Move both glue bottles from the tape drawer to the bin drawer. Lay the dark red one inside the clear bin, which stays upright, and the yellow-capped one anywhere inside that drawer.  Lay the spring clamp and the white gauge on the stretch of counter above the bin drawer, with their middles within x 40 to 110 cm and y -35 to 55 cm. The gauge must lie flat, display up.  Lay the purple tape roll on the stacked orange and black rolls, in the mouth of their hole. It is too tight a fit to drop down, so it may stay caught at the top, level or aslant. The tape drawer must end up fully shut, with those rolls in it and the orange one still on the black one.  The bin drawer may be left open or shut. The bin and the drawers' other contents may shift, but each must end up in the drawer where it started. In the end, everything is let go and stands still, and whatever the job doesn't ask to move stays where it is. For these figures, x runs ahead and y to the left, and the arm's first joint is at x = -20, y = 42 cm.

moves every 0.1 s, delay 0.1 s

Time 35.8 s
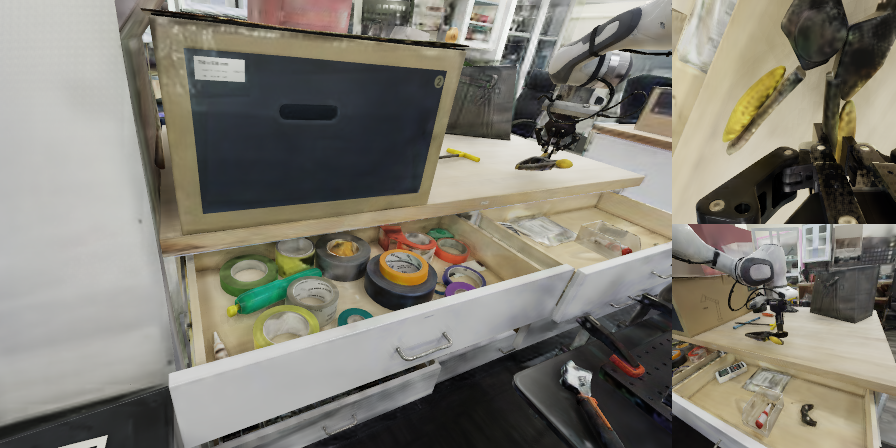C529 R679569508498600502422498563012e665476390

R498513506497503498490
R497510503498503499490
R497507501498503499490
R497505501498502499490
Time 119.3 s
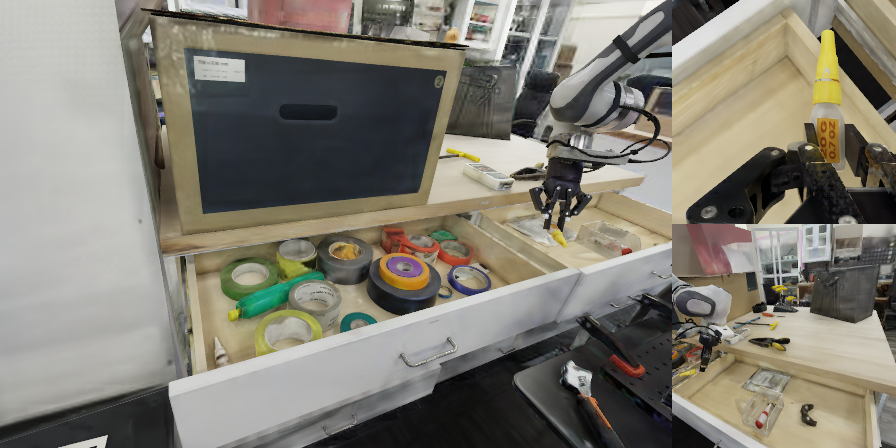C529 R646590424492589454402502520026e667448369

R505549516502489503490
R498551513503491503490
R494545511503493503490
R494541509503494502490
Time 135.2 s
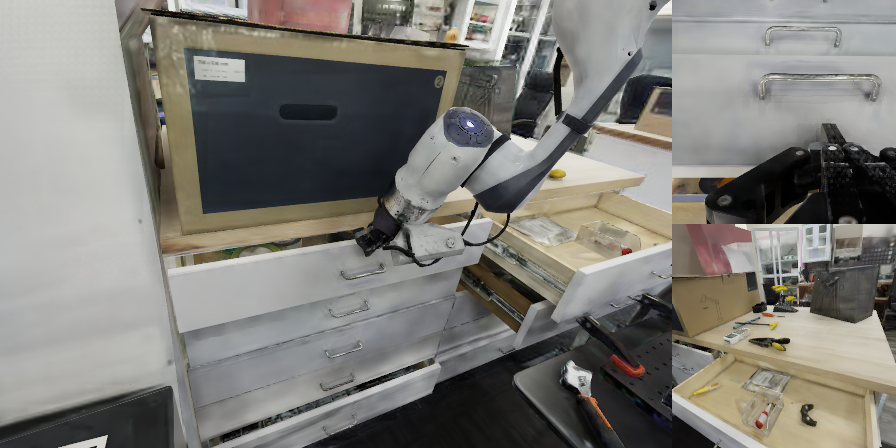C529 R527596395477587544409498458000e615457352

R488513525
R489513523
R490513522
R490513521
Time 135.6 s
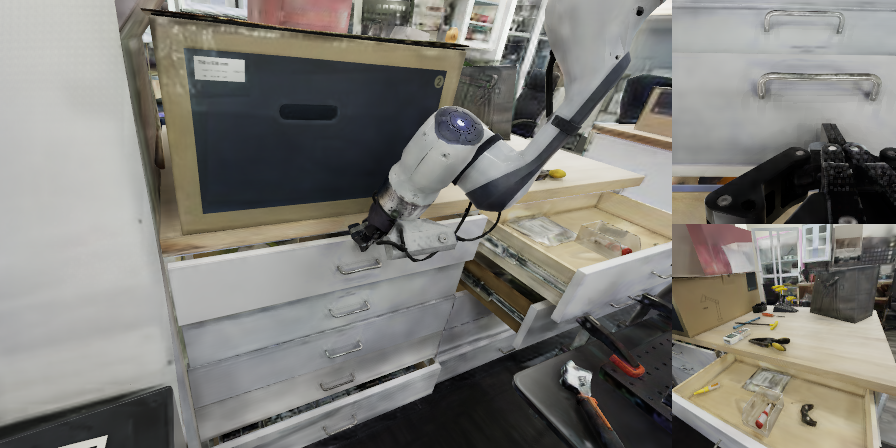C529 R525596399477586545409498458000e614459354

R490513521
R491513520
R491513519
R491513518
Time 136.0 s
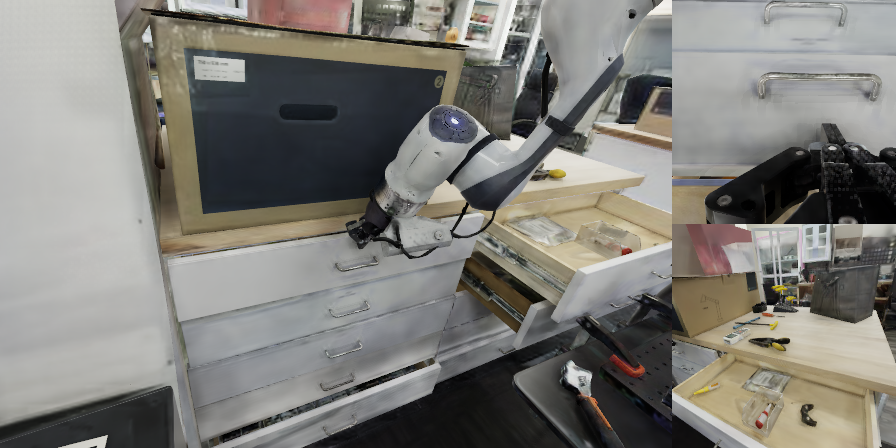C529 R524596401477586545409498458000e614460354

R492513516
R493513515
R494513513
R494513512
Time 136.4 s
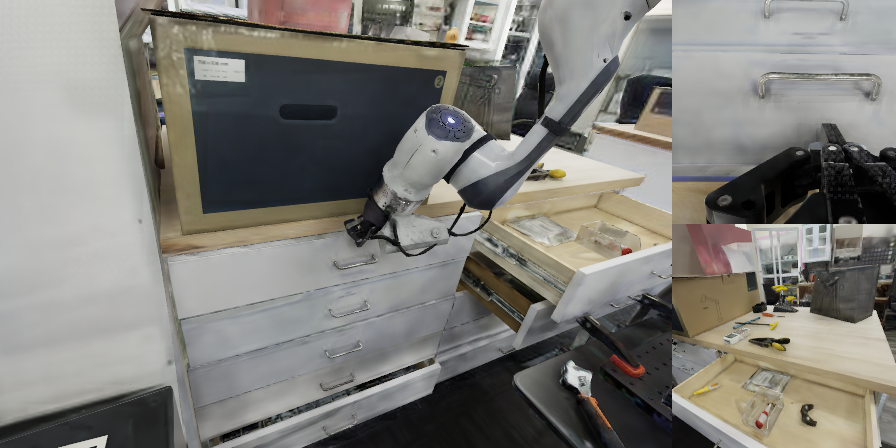C529 R523596403477586545409498458000e614460355

R495513511
R495513511
R495512510
R496511510
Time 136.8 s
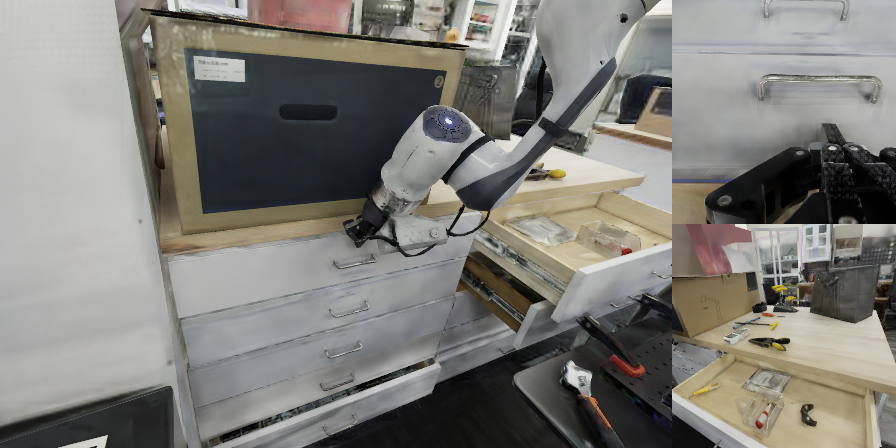C529 R523597403478586545409498458000e613461356

R496510509
R497508508
R498506507
R500500500500500500500
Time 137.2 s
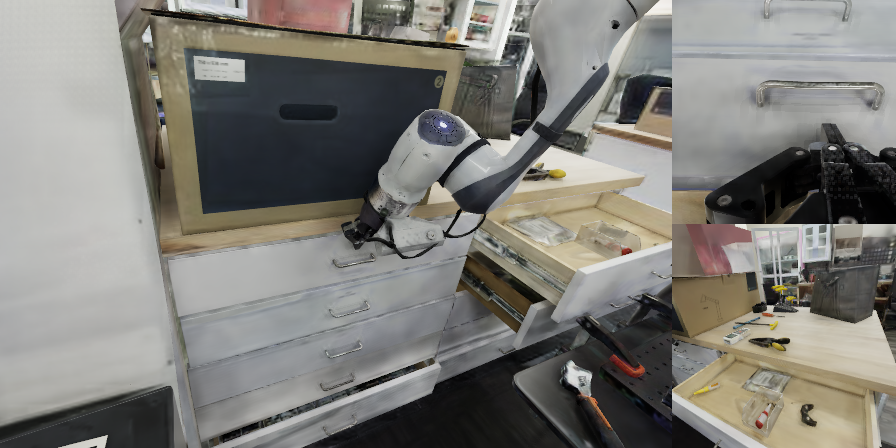C529 R522598404478587545409499458000e613463356

hold
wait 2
R505496490500500500532
R509491480500500500532
R515478467500500500540
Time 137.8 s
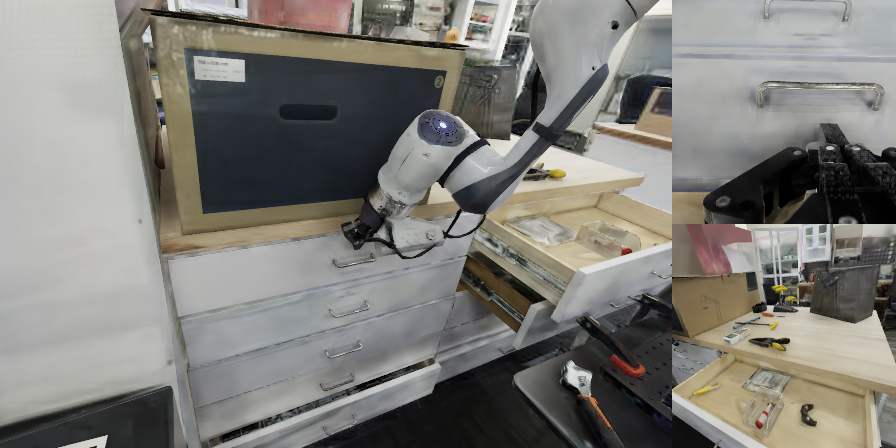C529 R522598404478587544409499458011e613461356

R522464455500500500540
R527454449501501500540
R532448448501501499540
R531460461501502499540
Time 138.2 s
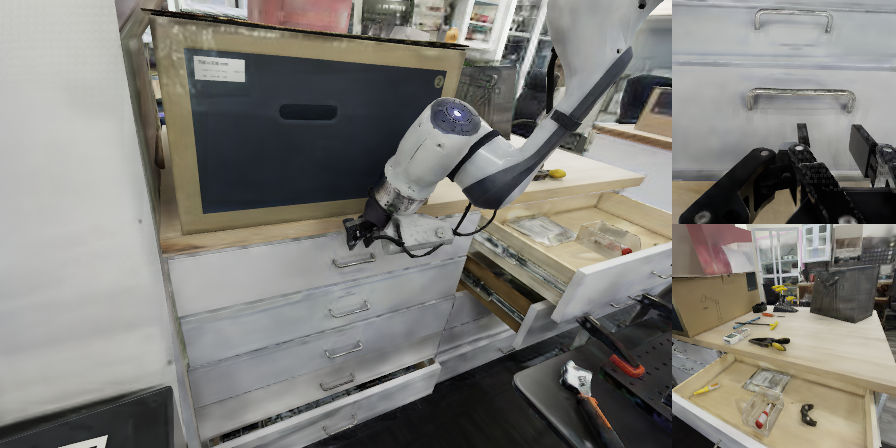C529 R523590394476587543410497456045e616456352

R528473473501503498534
R525487484501503498526
R520495488501503498518
R517499489500502498509
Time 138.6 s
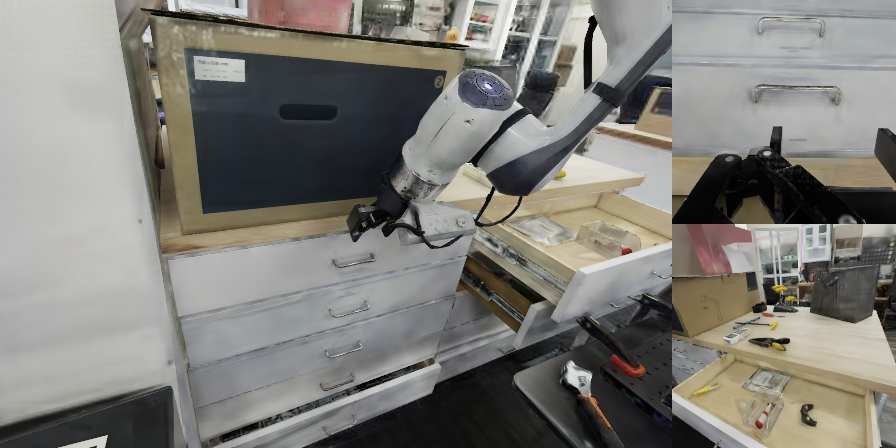C529 R526584389476587544410497456079e621449347

R514499490
R511497492
R507495494
R503495497
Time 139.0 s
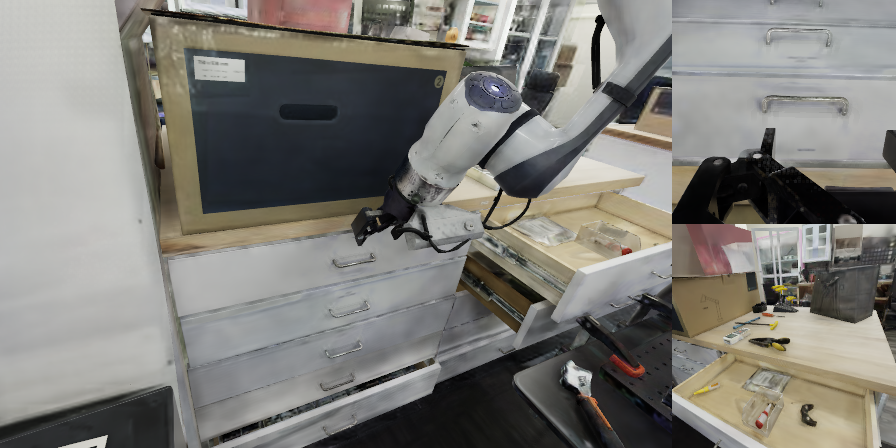C529 R530584387478587544409499458080e622448346

R501497499
hold
R499502501
R499502502
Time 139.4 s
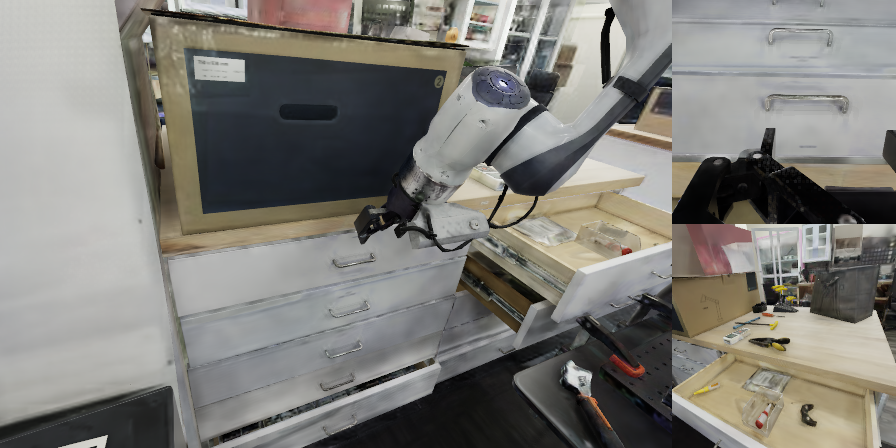C529 R530583387478587545409499458080e623447345

R499502502
R498502501
R498502501
R498502500
R498502500
R498502500
R498502500
R498502500
R498502500
R498502500
R498502500
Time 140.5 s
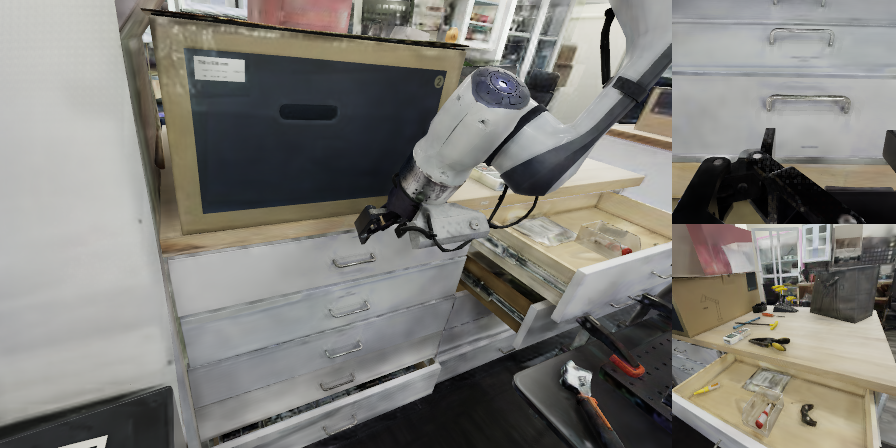C529 R531583387479587545409499458080e623447345

R497501501
R497500501
R497500501
hold
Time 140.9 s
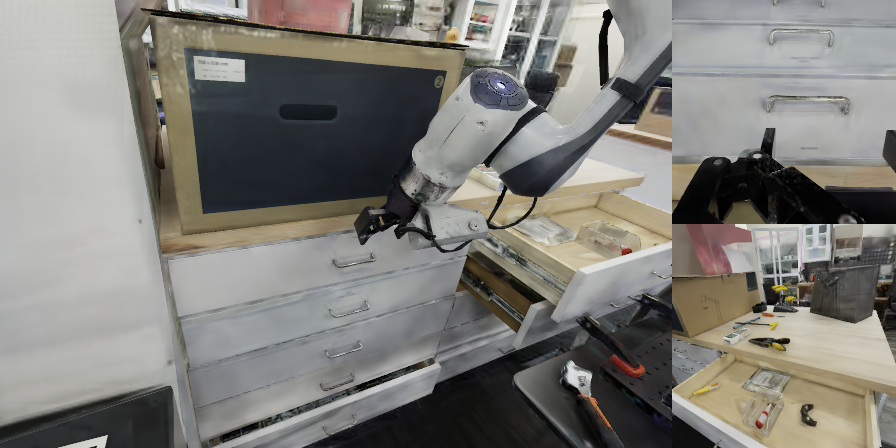C529 R530583387478587545409499458080e622447345

hold
hold
hold
hold
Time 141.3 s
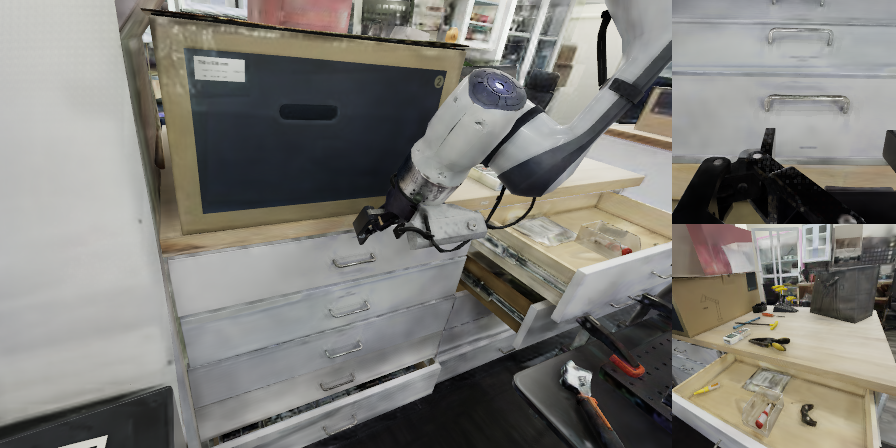C529 R530583387478587544409499458080e622447345

hold
hold
hold
hold
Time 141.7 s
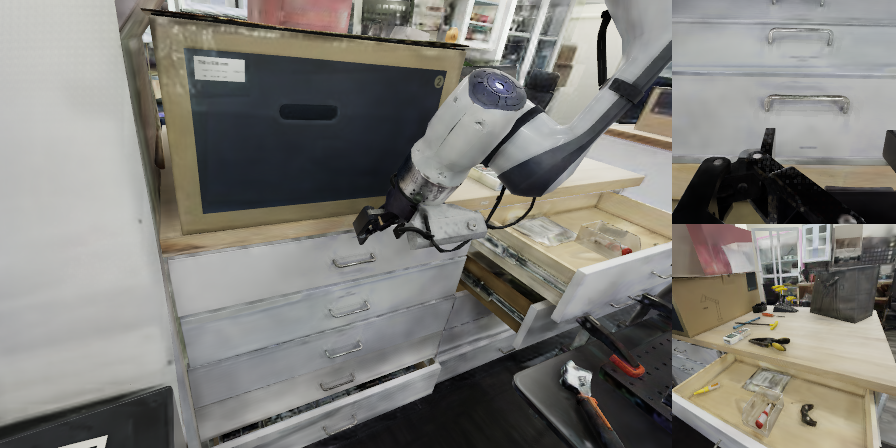C529 R530583387478587544409499458080e622447345

hold
hold
hold
hold
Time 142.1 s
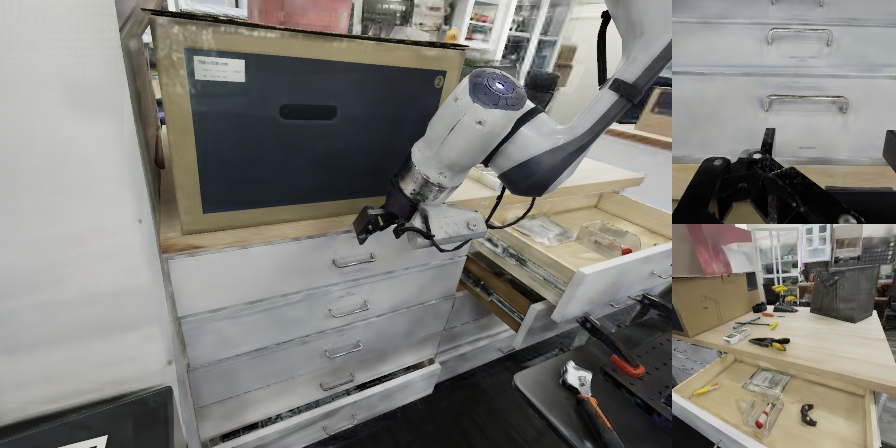C529 R530583387478587544409499458080e622447345

hold
hold
hold
hold
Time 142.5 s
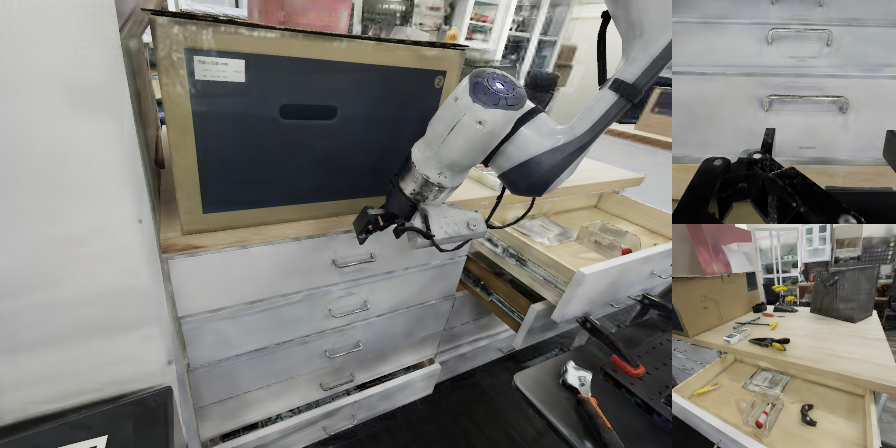C529 R530583387478587544409499458080e622447345

done
